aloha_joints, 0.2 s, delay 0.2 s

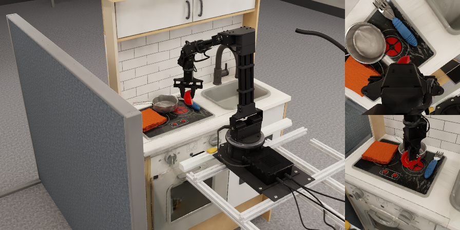R joints 0 8 21 0 62 41, 299 1 82, 0 -1 -100, -65 -76 0, 24. Camera -784 746 755, 73 -46 -50, -53 -84 -1
[0.004, 0.140, 0.361, -0.008, 1.079, 0.711, 0.43]

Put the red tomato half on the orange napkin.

[0.176, 0.189, 0.254, -0.011, 1.129, 0.884, 0.23]
